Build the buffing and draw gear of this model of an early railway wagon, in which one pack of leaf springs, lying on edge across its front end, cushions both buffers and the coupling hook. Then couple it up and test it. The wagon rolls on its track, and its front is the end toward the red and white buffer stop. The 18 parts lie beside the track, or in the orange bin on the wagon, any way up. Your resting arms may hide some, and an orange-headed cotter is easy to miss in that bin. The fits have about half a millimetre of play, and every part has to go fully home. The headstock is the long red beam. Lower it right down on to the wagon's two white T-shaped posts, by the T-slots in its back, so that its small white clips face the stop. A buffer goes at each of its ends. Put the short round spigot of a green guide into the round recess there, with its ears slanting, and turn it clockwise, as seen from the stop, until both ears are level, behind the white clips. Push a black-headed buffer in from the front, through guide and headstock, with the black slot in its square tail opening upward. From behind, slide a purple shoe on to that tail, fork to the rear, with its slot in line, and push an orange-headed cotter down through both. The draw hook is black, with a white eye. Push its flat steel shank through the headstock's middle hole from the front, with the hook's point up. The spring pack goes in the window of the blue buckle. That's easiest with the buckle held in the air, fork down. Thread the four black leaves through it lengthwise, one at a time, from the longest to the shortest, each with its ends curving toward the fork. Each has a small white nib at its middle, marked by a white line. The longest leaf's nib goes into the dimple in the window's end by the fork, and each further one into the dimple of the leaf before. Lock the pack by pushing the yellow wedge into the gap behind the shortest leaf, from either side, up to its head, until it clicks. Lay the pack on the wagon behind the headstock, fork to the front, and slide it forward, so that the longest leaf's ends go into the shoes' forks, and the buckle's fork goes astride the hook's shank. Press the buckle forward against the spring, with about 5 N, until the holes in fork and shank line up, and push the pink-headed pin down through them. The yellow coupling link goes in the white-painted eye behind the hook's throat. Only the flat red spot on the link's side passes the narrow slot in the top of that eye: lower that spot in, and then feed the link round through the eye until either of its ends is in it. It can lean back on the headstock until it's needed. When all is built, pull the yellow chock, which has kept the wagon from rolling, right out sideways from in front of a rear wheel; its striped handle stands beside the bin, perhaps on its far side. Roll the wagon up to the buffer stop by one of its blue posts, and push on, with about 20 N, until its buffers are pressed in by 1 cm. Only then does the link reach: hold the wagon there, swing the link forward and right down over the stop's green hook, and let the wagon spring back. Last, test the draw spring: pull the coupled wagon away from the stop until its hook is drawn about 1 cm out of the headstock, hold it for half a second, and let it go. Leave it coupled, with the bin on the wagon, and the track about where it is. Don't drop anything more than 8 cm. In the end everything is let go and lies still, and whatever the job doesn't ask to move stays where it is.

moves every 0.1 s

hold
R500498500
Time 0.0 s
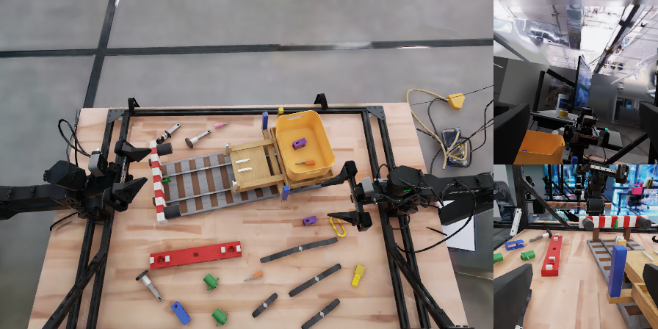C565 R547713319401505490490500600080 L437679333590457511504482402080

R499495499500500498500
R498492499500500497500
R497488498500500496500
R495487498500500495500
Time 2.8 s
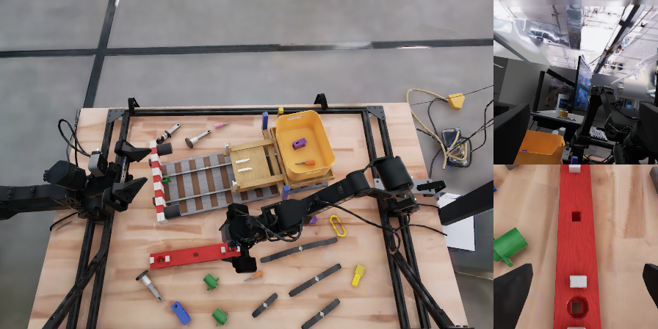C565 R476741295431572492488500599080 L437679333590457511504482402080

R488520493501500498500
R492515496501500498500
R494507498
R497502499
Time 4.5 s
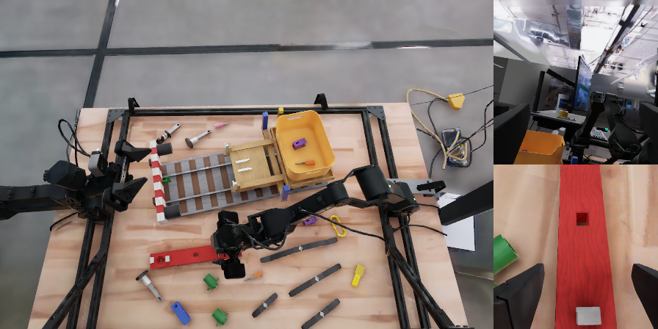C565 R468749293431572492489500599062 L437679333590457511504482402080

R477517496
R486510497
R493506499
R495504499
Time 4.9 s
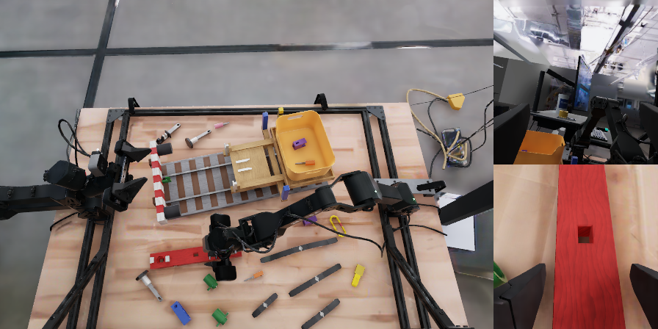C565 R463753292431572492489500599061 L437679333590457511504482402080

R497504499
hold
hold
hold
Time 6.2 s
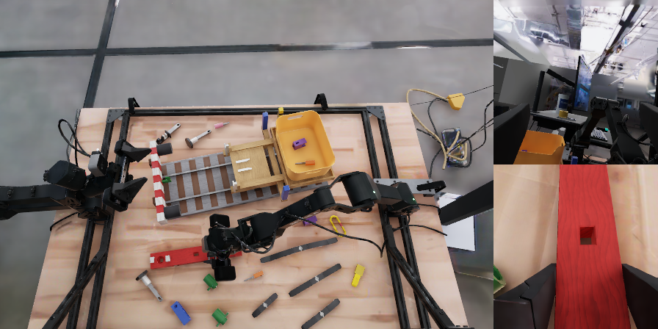C565 R463753292431572492489500599044 L437679333590457511504482402080

R500483500
R500477500
R500474500
R500484500
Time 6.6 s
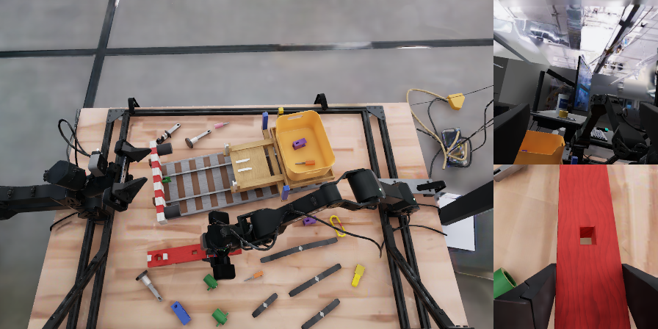C565 R463745292431572492489500599044 L437679333590457511504482402080

R499493499
hold
hold
R500498499
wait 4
R500500500499500500490
R503500500494501497490
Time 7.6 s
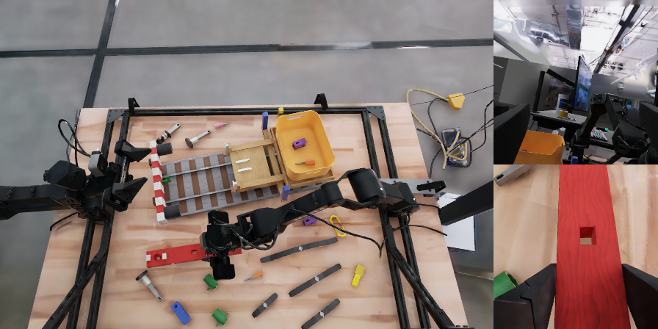C565 R463744292431572491489502599044 L437679333590457511504482402080

R506498500487502495490
R510496500480503492490
R513494499476504489490
R517491499472504486490
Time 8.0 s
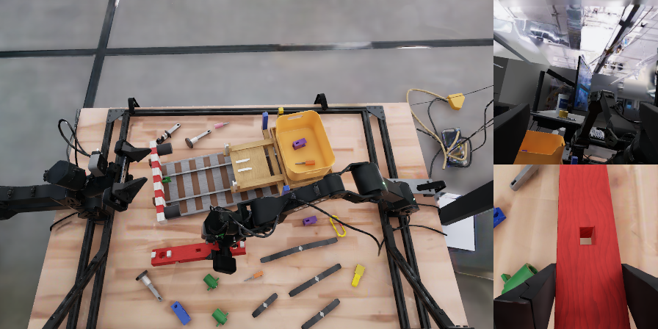C565 R467742292439575474496530595044 L437679333590457511504482402080

R520489499470505484490
R522484499468506483490
R523481499468507482490
R523478500469506481490
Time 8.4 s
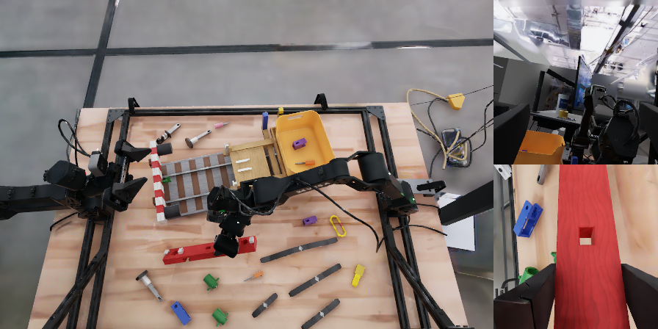C565 R475735291452570447516566573044 L437679333590457511504482402080

R522477501471505481490
R521477502475505482490
R518479501479504485490
R513484501484503489490
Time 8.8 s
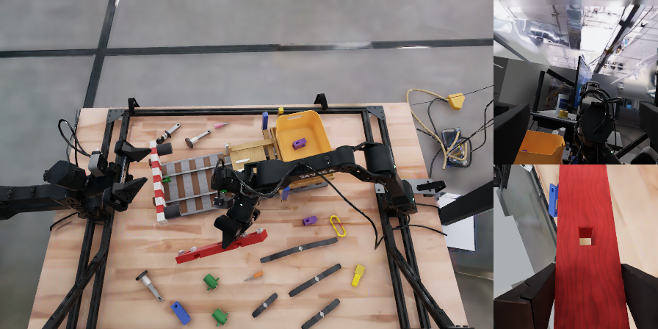C565 R482726292462559429538580546044 L437679333590457511504482402080

R508490500490501493490
R503496500496500497490
hold
hold
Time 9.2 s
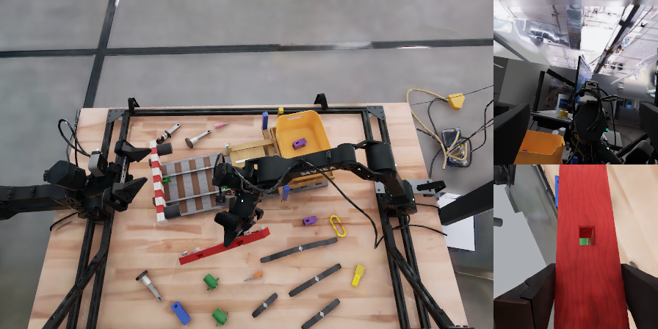C565 R484724292464556425541581541044 L437679333590457511504482402080

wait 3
L501500500499500501500
L505502499498501504500
L511504497495503508500
L516507495493504512500
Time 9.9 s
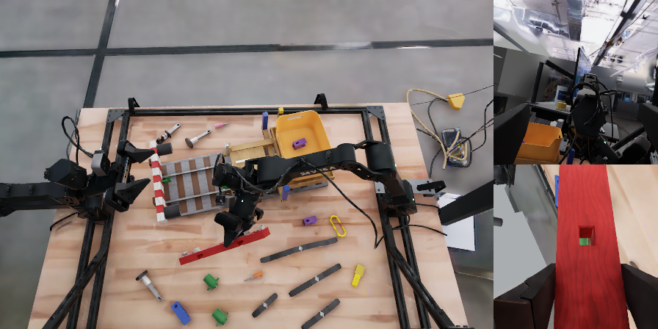C565 R484724292464556425541581541044 L440680332593464510503479402080

L519509492492505516500
L523513490491505520500
L525516486490504523500
L526520483491503525500
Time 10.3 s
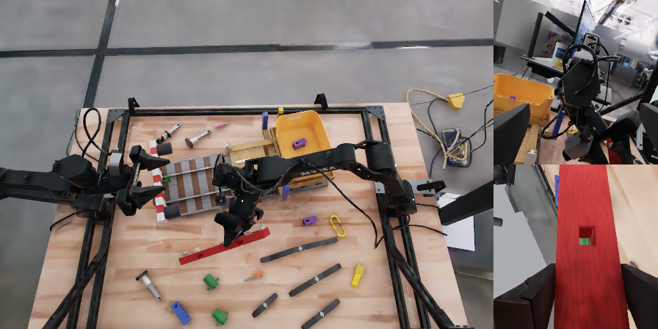C565 R484724292464556425541581541044 L449685328599493507505467406080

L525523480492503527500
L524526477494502529500
L521529474497501529500
L518531472500500529500
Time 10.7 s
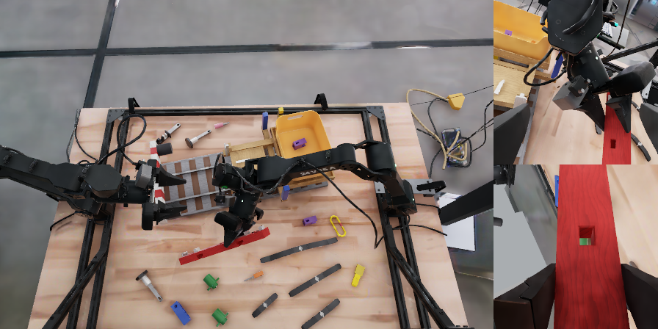C565 R484724292464556425541581541044 L458696318594534504516466407080

L515533470502499529500
L510530470505499527500
L507530470508498526500
L503529471511498524500
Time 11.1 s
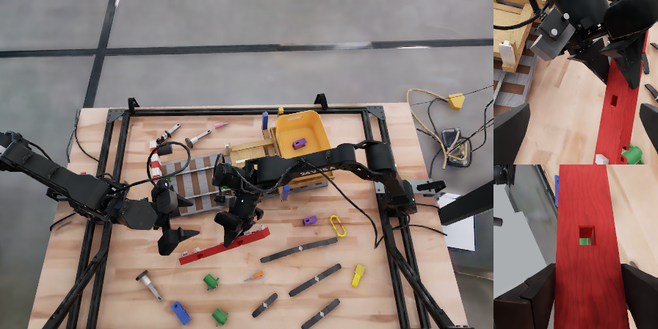C565 R484724292464556425541581541044 L462708306575565510528482406080

L500525472512498520500
L498523474513499517500
L497521476514500515500
L496518479513500512500
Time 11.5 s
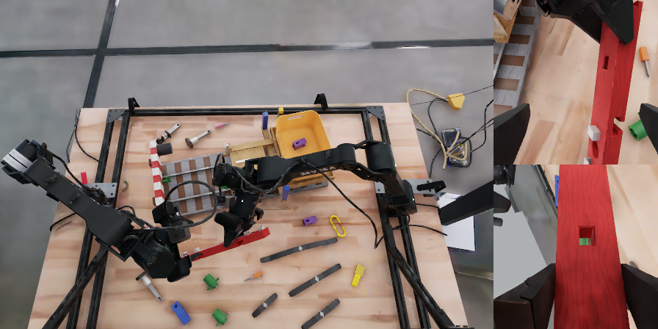C565 R484724292464556425541581541044 L461717295558578524530507405080

L496515482512500510500
L496512486510500507500
L497508490508500505500
L498505494505500503500
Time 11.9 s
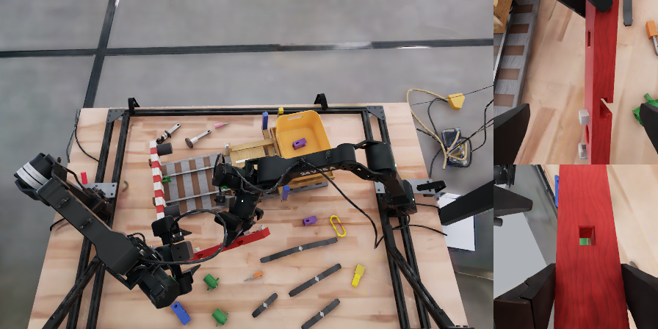C565 R484724292464556425541581541044 L460721290551579534529522407080

L499502498
hold
hold
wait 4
L515500499504500497500
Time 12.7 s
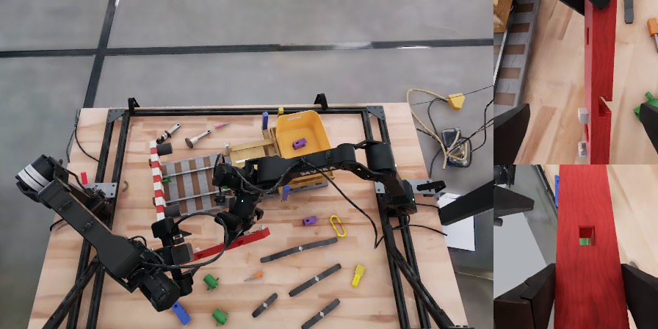C565 R484724292464556425541581541044 L461722290551578536529523407080

L540502498511499493500
L546503499513498492500
L526502500508499495500
L506500500
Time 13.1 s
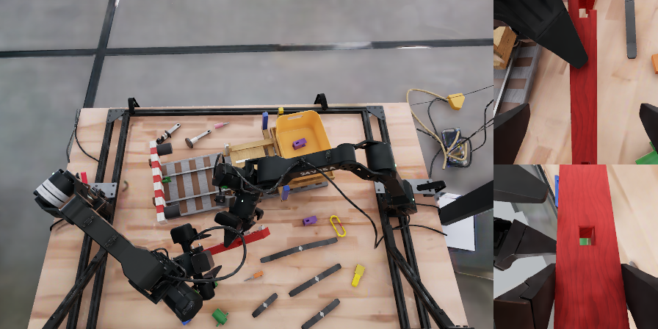C565 R484724292464556425541581541044 L473723289556569546533532411080

hold
hold
hold
hold
L501501501500500500483
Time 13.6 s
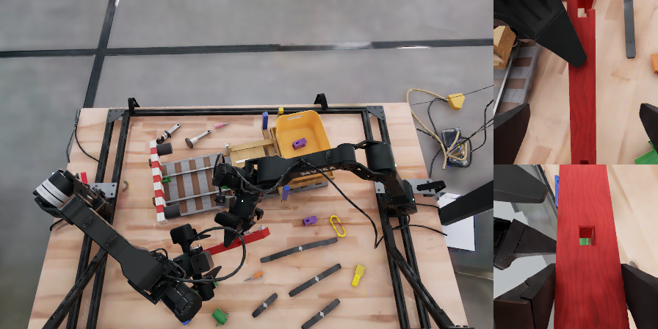C565 R484724292464556425541581541044 L473723289556569546532532411078

L503501501499500500483
L503501501499500500472
L503501502499500499481
L504501503499500499477
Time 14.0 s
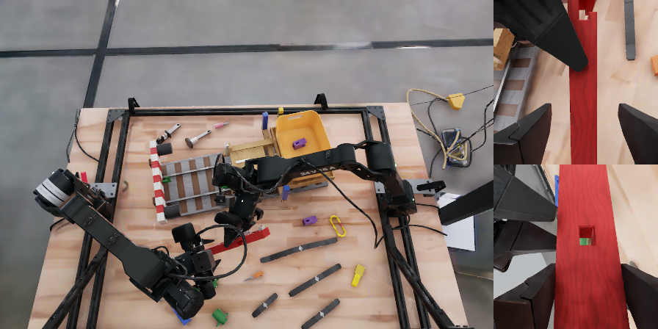C565 R484724292464556425541581541044 L474723290557569545533531411046

L506502504499500499486
L506502504500500499492
L504502502
L503503502
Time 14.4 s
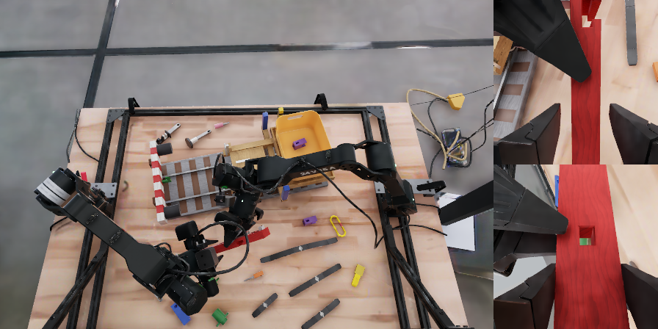C565 R484724292464556425541581541044 L476724291558569544533530411035

L503504502
L503504502
L503503502
L503503502
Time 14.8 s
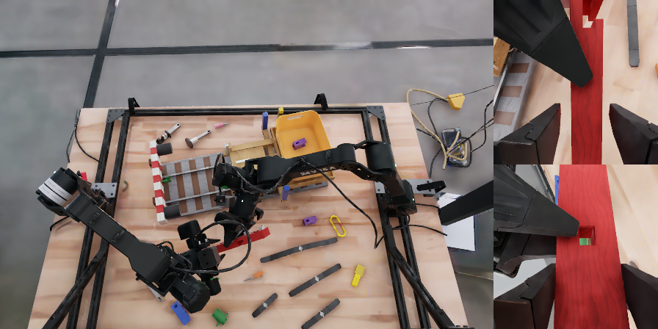C565 R484724292464556425541581541044 L478725292558568545533530411035

L503503502
L503503501
L502504502
L502503502
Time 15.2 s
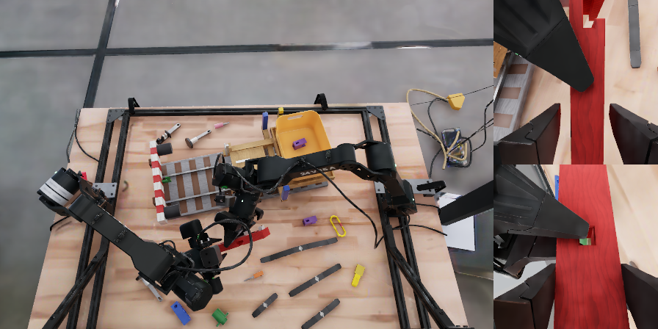C565 R484724292464556425541581541044 L478726293558569545533530411035

L503503502
L503503502
L502503501
L501502500
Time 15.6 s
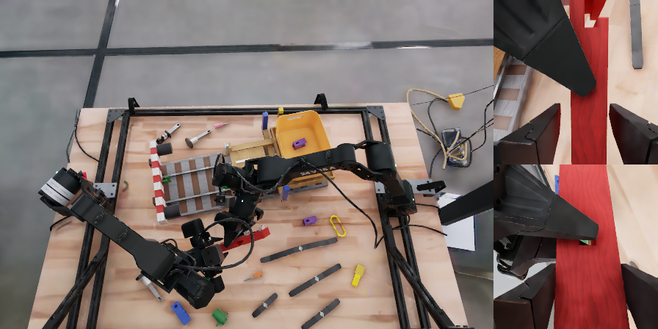C565 R484724292464556425541581541044 L479727294558569545533530411035

hold
hold
hold
L500500500499500500466
L500500500499500500466
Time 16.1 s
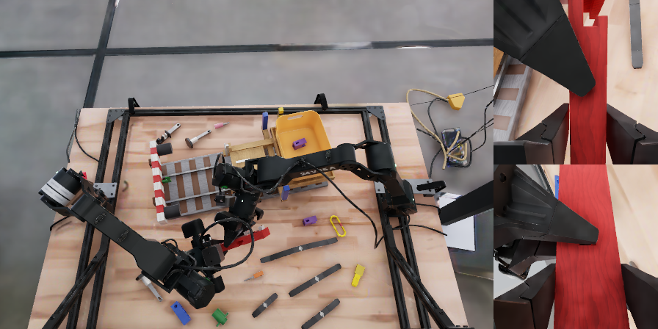C565 R484724292464556425541581541044 L479728293558569544533530410021

L500500500500500500478
L500500501500500500481
L500500500500500500481
L500500500500500500481
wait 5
R500499500500500500515
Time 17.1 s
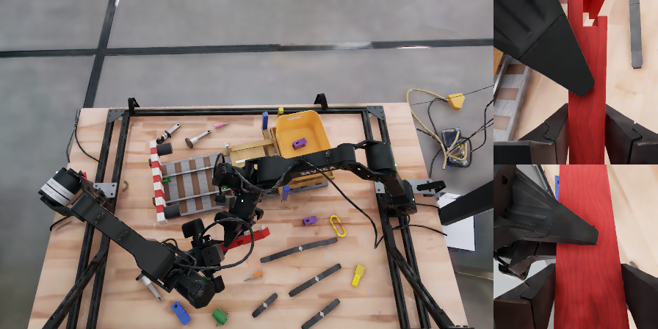C565 R484724292464556425541581541044 L479728293558569544533530410020

R501500500500500500515
R500500499500500500513
hold
hold
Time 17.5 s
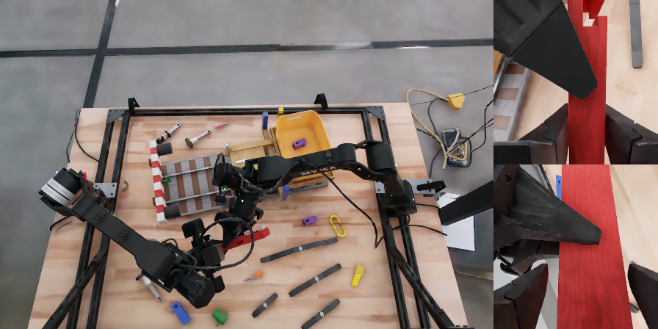C565 R484723292464556425541582541057 L479728294557569544533530410020

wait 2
R504495509
R508489515
R509487519
R509487518
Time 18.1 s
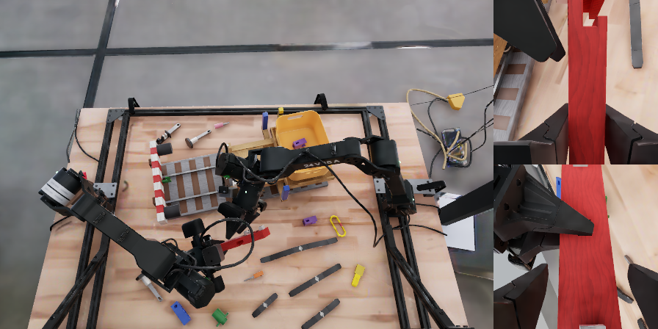C565 R486720298464556425542581541057 L479728294557569544533530410020

R506492511
R502497503
R500500500
hold
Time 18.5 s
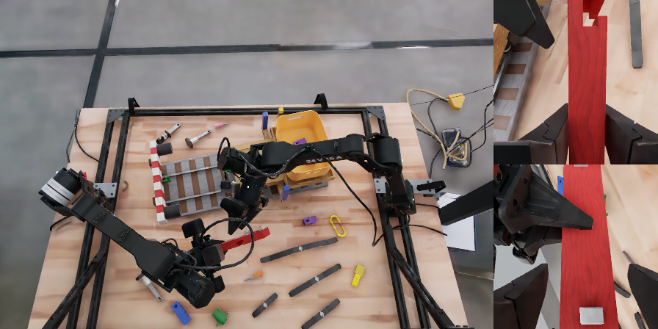C565 R487718299464556425541582541057 L479728294557569544533530410020

hold
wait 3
R502491504
R504482508
R505477511
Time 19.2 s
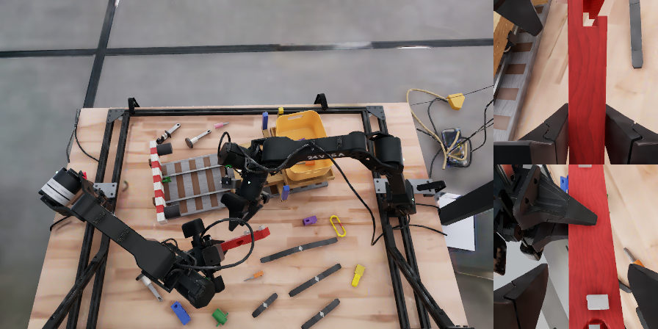C565 R488714302464556425542581541057 L479728294557569544533530410020

R506477511
R504486507
R501495503
hold
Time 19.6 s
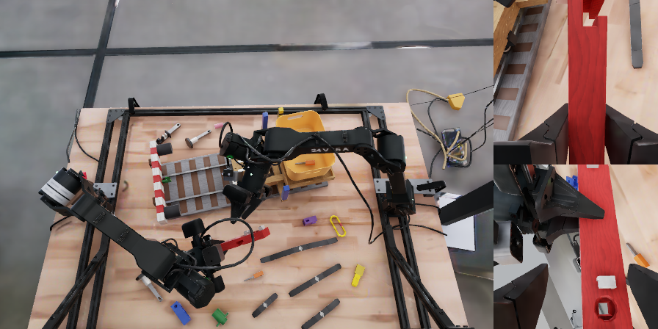C565 R490709304464556425541582540057 L479728294557569544533530410020

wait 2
R502498499
R510492497501500501500
R521484496
R531477494501500503500
R540474492500500503500
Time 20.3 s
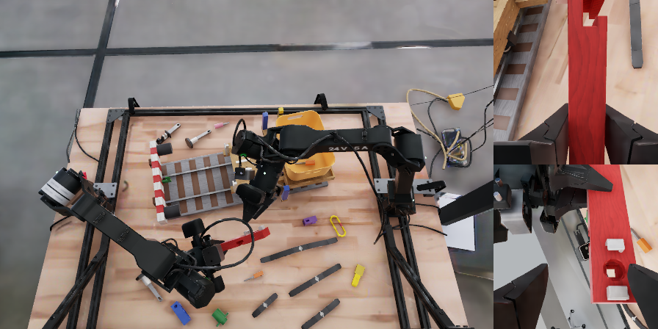C565 R499702302462555426539582542057 L479728294557569544533530410020

R547474491500500504500
R552476491500500504500
R556481491500500504500
R557487491500501504500
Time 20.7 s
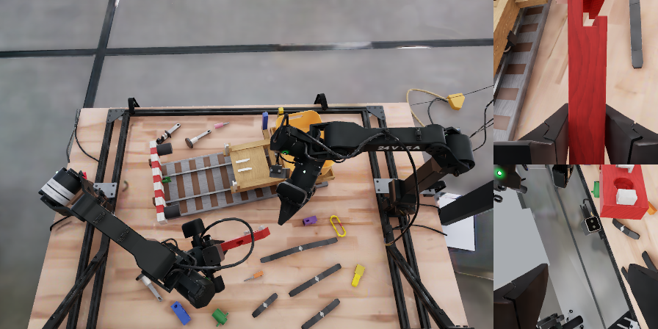C565 R520693298459553426534584542057 L479728294557569544533530410020

R556494491501500504500
R551498493501500504500
R544502494500500504500
R537505495
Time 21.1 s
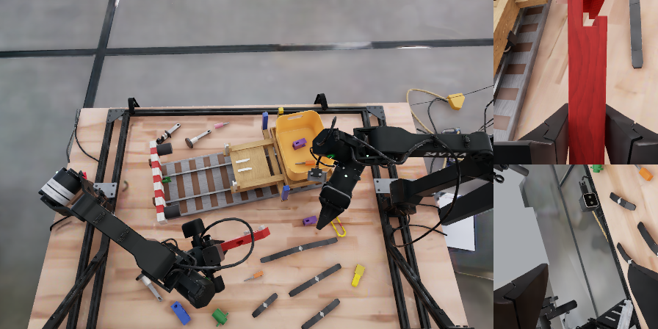C565 R539692295456551426529586542057 L479728294557569544533530410020

R527506497500500502500
R516503498
R506501499
hold
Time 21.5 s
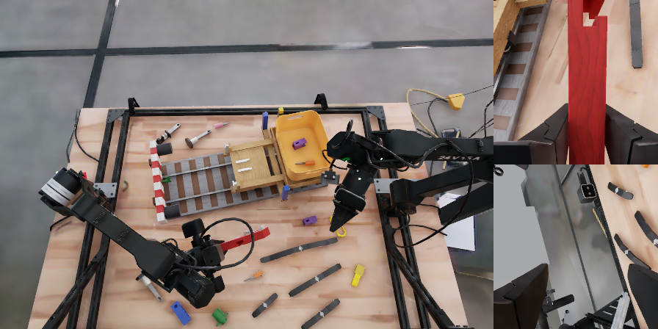C565 R545693294456550426528586542057 L479728294557569544533530410020

hold
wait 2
L500494500
L500488500
L500484500
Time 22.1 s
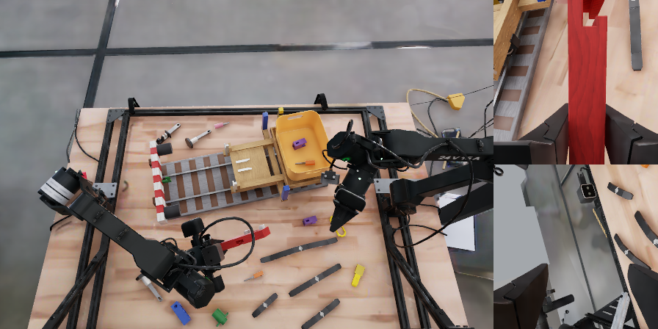C565 R545693294456550426528586542057 L479725293557569544533530410020

L500487500
L500487500
L500486500
L500484500
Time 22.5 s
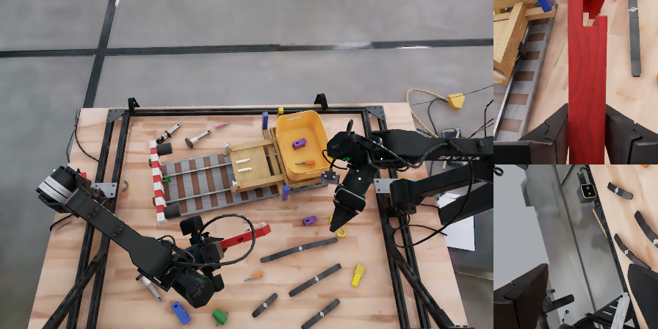C565 R545693294456550426528586542057 L480719293557569544533530410020

L500486500
L499487500
L500486500
L500484500
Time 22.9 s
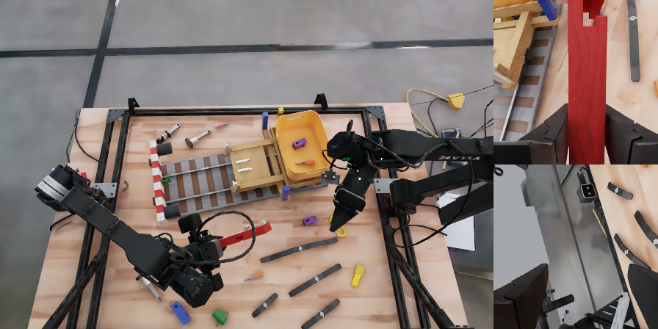C565 R545693294456550426528586542057 L480714293557569544533530410020

L500486500
L500493500
L500497500
hold
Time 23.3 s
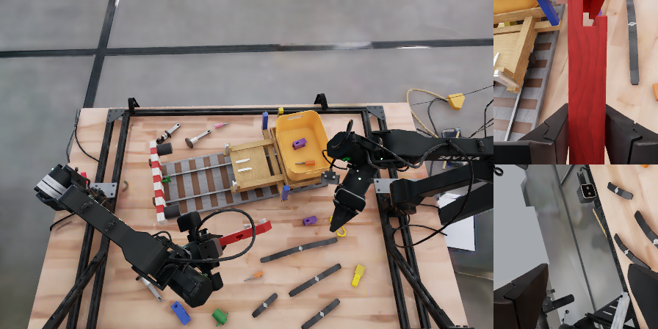C565 R545693294456550426528586542057 L480711293557569544533530410020

hold
hold
L502501504499498500490
L507503515494491501490
L512506530489482502490
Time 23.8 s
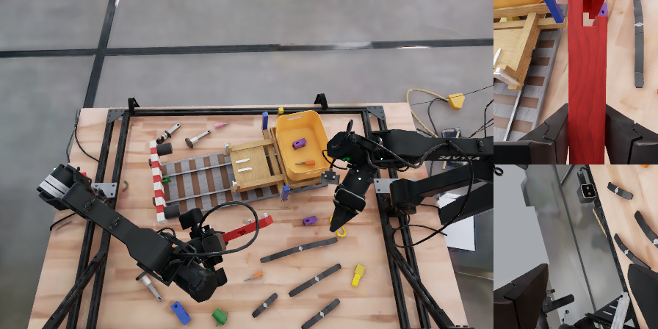C565 R545693294456550426528586542057 L481712297553572545540526412020

L515508545484472502490
L515509557481465502490
L512510566479459502490
L506511571479455502490
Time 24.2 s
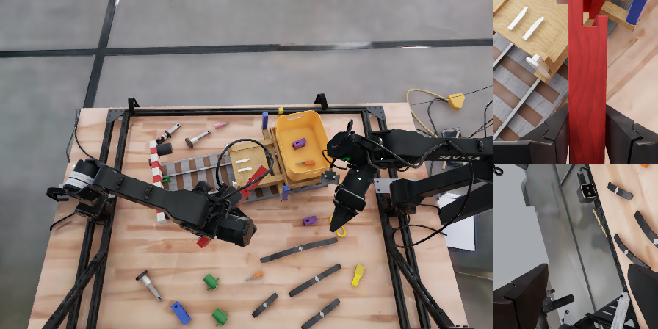C565 R545693294456550426528586542057 L487716321527585546579508439020

L500510571479453501490
L494509568480453501490
L489508560482456500490
L487506551486461500490
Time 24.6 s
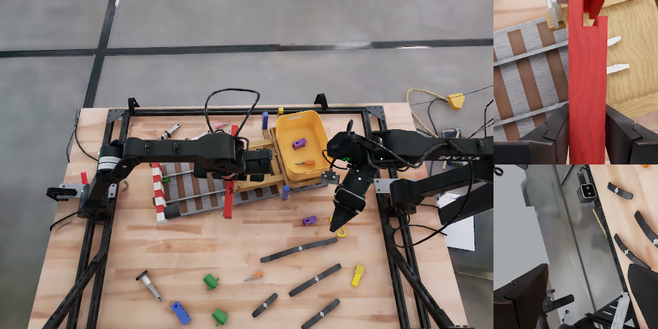C565 R545693294456550426528586542057 L484719348501595531600500498020

L489505537490470500490
L492502522494482501490
L497501508497493500490
hold
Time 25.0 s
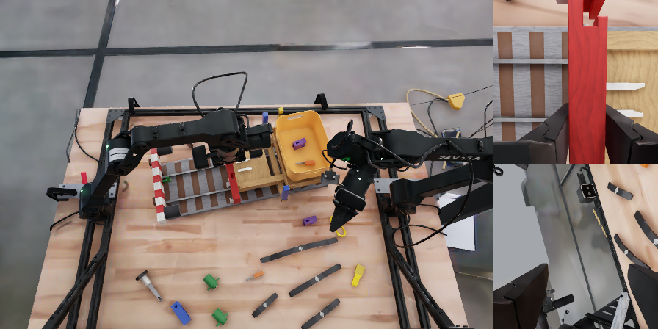C565 R545693294456550426528586542057 L482720356494597523598501520020

hold
hold
hold
L501504499
L501508499499501498490
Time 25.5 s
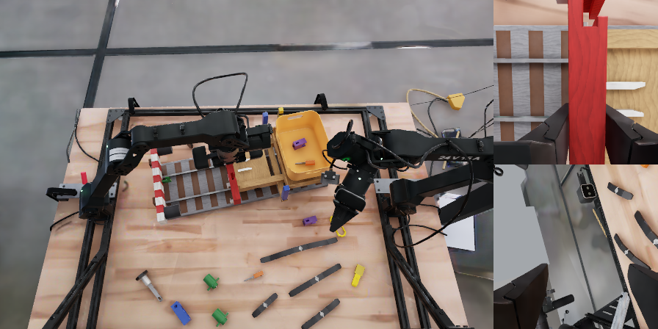C565 R545693294456550426528586542057 L482721355494597523598501520020

L501509499
L500507499
L500508501
L500510501
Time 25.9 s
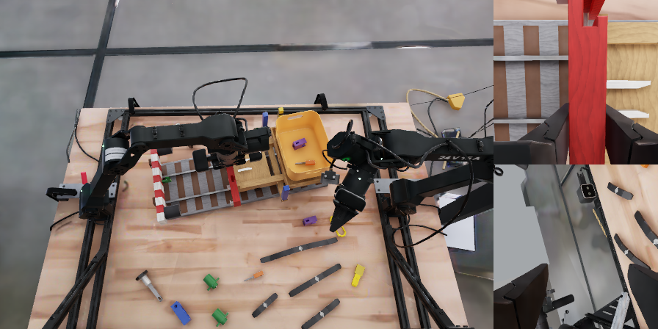C565 R545693294456550426528586542057 L482725355496597522598500519020

L501507500
L500506500
L500507500
L500507500
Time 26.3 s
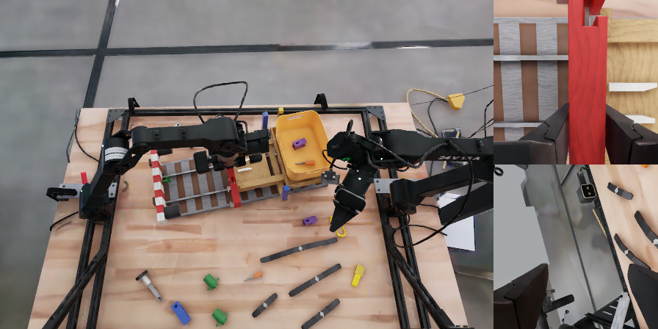C565 R545693294456550426528586542057 L482728355496597522598500520020

L500506500
L500506500
L500505500
L500504500
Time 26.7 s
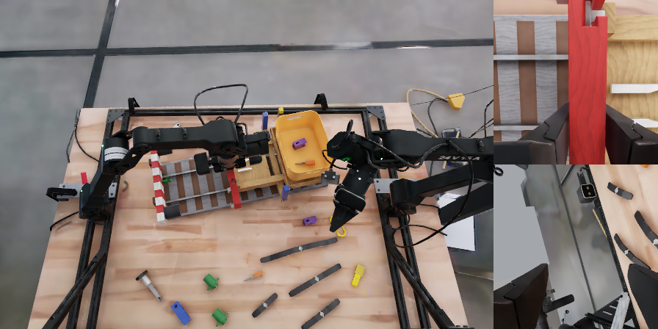C565 R545693294456550426528586542057 L482730355496597522598500520020

L500504500
L501504500
L500504500
L500504500
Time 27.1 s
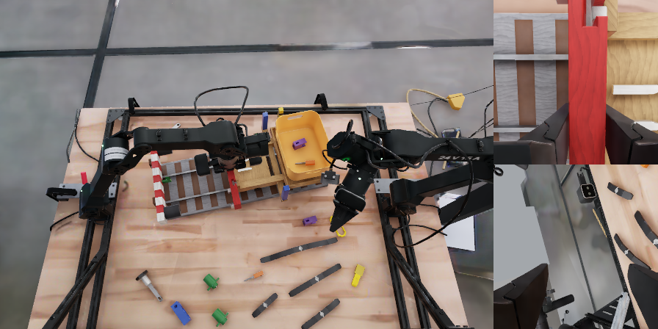C565 R545693294456550426528586542057 L482731355496597522598500520020

L500505500
L501505500
L501504500
L500504500
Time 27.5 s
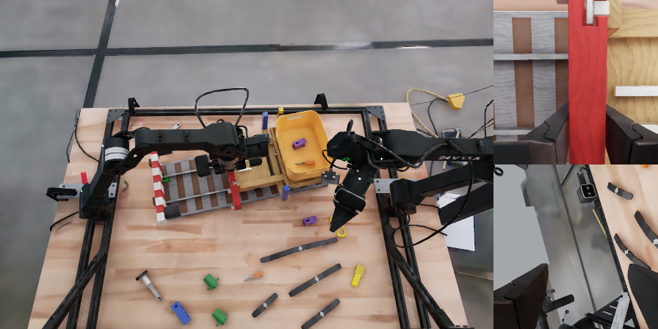C565 R545693294456550426528586542057 L482733355496597522598500520020

L500505500
L500504500
hold
hold
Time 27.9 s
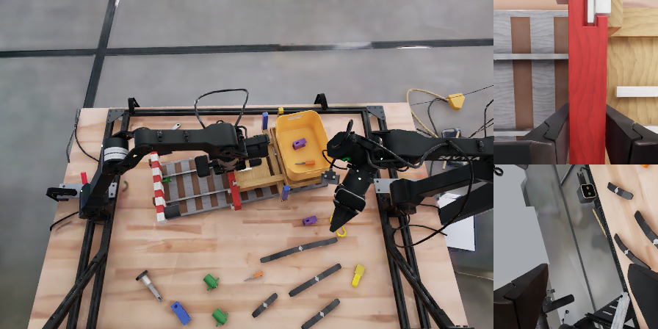C565 R545693294456550426528586542057 L482734355497597522598499520020

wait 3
L500501500500500501514
L500501500500500501513
L501501500500500500512
hold
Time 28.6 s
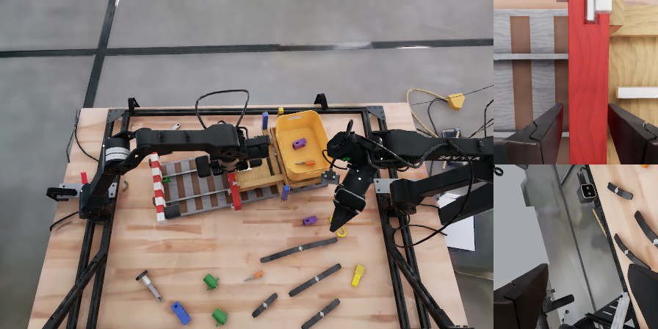C565 R545693294456550426528586542057 L482734355496597522598500520032

hold
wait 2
L500494499
L500489497
L501485497
